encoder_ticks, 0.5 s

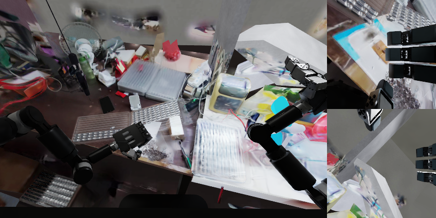R joints 115 -55 -112 -92 82 -90 -42, 526 -475 530, 97 20 -13, -21 98 -5, 114, tips -112 -40 144, -161 -173 131, -136 -195 131, -110 -214 123. L joints -135 -58 -126 -76 -104 -81 43, 453 122 27, 11 6 -99, 95 -29 9, 11, tips -110 72 125, -90 87 113, -65 104 118, -43 123 111. Torso joints 11. Base. Camera 42 1 805, 67 0 -74, 1 -100 0
3357,1427,772,997,2979,1019,1569,114,-112,-40,144,-161,-173,131,-136,-195,131,-110,-214,123,516,1383,620,1185,866,1123,2535,11,-110,72,125,-90,87,113,-65,104,118,-43,123,111,11,0,0,2048

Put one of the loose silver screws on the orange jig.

3357,1427,772,997,2979,1019,1569,114,-112,-40,144,-161,-173,131,-136,-195,131,-109,-214,123,474,1384,612,1188,828,1202,2515,11,-110,72,125,-90,88,113,-65,104,118,-44,124,111,11,0,0,2048
